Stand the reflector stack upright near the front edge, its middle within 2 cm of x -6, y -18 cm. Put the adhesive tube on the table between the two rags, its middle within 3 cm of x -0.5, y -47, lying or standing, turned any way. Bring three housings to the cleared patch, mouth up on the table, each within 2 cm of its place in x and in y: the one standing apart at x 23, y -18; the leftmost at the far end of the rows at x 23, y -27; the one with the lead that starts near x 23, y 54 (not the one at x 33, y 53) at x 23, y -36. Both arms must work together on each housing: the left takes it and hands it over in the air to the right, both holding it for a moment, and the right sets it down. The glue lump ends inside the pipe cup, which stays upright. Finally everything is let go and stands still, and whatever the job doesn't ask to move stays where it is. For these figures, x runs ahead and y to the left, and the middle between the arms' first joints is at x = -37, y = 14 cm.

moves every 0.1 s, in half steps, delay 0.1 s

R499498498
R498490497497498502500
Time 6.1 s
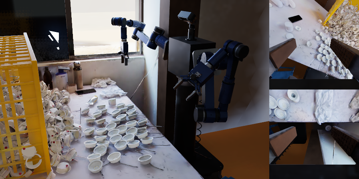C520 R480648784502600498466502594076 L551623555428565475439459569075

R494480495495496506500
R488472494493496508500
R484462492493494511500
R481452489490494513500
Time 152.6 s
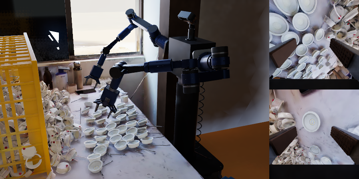C520 R407695781460584463585550520074 L451678609463591516409460515074

L509550313496428485500
L521546319495432486500
L529540333494438489500
L535532353494444492500
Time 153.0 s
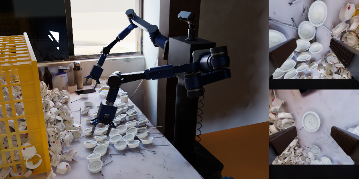C520 R407695781460584463585550520074 L453688569470595495411470466074

L535524382494454495500
L528516412495466496500
L518508451499480498500
L506504482500494500500
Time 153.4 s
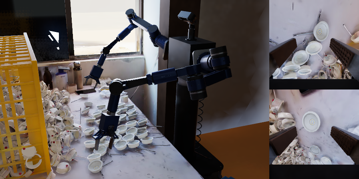C520 R407695781460584463585550520074 L460693546477596483424472441074

L502502496
hold
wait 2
L496510495500500500495
L492522493501500502495
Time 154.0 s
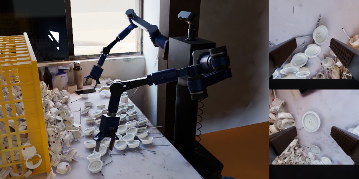C520 R407695781460584463585550520074 L461693544478596482426471440074

L494526492504498502495
L495526494504500502492
L494526492501500502492
L496516495500500500492
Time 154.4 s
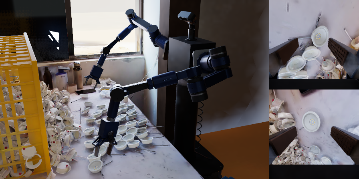C520 R407695781460584463585550520074 L459698542476596484426471439065

L496518498500500500492
L495524496501500502492
L496524498502500499492
L496520498500500500492
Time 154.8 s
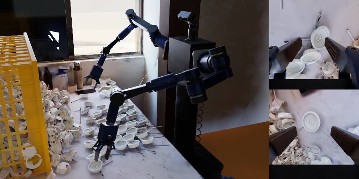C520 R407695781460584463585550520074 L458703541476596484426471439054

L496510501500500500492
L500504500500500500492
L500500500500500500492
L502500499500500500492
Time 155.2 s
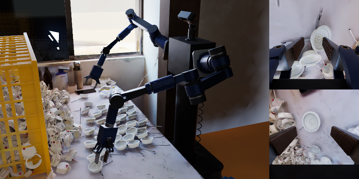C520 R407695781460584463585550520074 L457705541476596484426471439043

L498500501500500500492
L500500500500500500492
L499498498500500500492
L501502502500500500492
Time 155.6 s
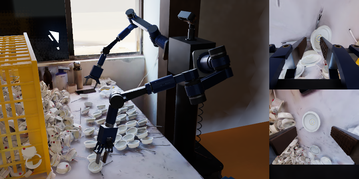C520 R407695781460584463585550520074 L457705541476596484426471439031

L500500497500500500492
L500500503500500500492
L500500500500500500492
L502500499500500500492
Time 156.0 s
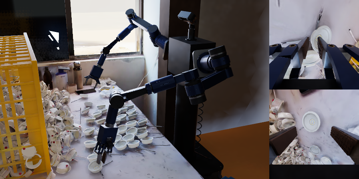C520 R407695781460584463585550520074 L457705541476596484426471439019

L500500500500500500492
L500500503500500500494
L499500498500500500495
L502500499500500500495
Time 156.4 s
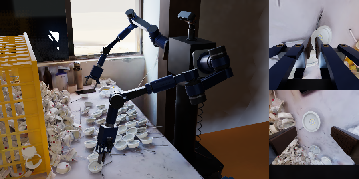C520 R407695781460584463585550520074 L457705541476596484426471439008

L500500497500500500495
L500500500500500500495
L498500501500500500495
L501488502500500500506
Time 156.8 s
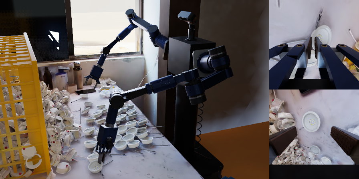C520 R407695781460584463585550520074 L457705541476596484426471439007

L500476500
L498472501
L499480498
L499480498
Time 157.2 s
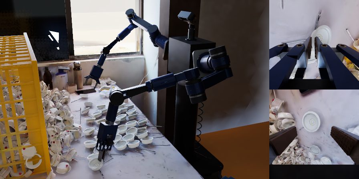C520 R407695781460584463585550520074 L458701541476596484426472439007

L500474500
L500472500
L499472498
L499470498
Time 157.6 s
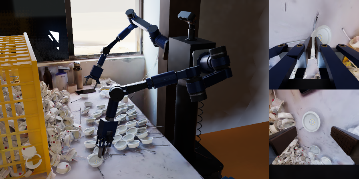C520 R407695781460584463585550520074 L458696541476596484426472439007

L498472501
L498472501
L497478500
L497490500
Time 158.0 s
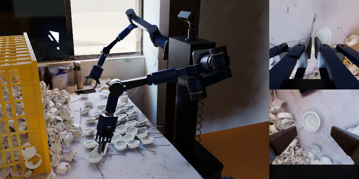C520 R407695781460584463585550520074 L458690541476596484426472439007

hold
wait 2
L497500512500506500500
L484498545501518502500
L469496587502534503500
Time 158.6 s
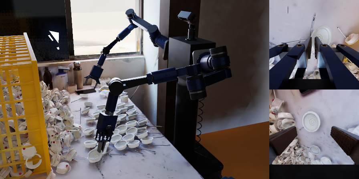C520 R407695781460584463585550520074 L457689543475596485424471441007

L460494628502550506500
L460490663503560508500
L466484694503570510500
L477478708503574513500
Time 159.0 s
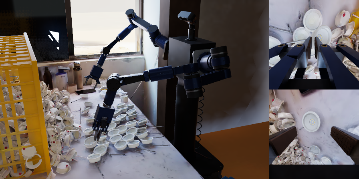C520 R407695781460584463585550520074 L448687573467594499409468475007

L490474715502576516500
L507472715501576517500
L523470705501572517500
L535470688501566517500
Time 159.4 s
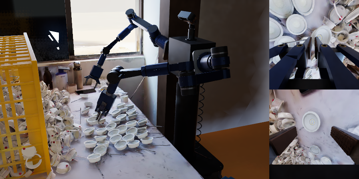C520 R407695781460584463585550520074 L447681619461590521415456529007

L541472663501558517500
L543476634501546514500
L537482600501534512500
L522490554502520506500
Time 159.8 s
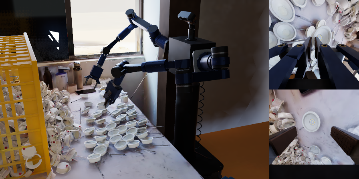C520 R407695781460584463585550520074 L455676652463585537439447559007

L508496519501506502500
hold
hold
hold
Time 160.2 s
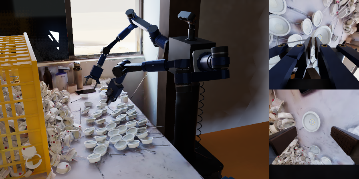C520 R407695781460584463585550520074 L457675657463584540443446562007

hold
R501500484500496500500
R505498445499488498500
R513494393498476497500
R523486348498464497500
R536474312498454497500
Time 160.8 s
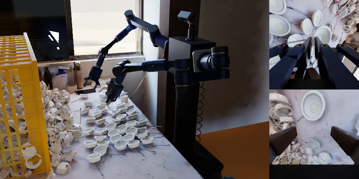C520 R409694765466584458582548530074 L457675657463584540443446562007

R552460293502446499500
R567446286505442504500
R585436284506440508500
R595426300509440511500
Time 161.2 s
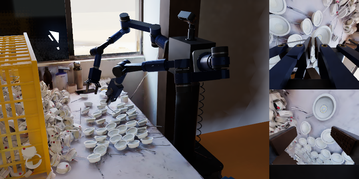C520 R422685722485586450563547562074 L457675657463584540443446562007

R601424323513440513500
R602428347514446515500
R598434378515454516500
R580440407514462517500
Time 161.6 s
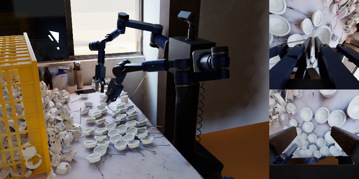C520 R442670688497590456527543586074 L457675657463584540443446562007

R561460438510472513500
R536478465503484508500
R515490486502494503500
R503498498
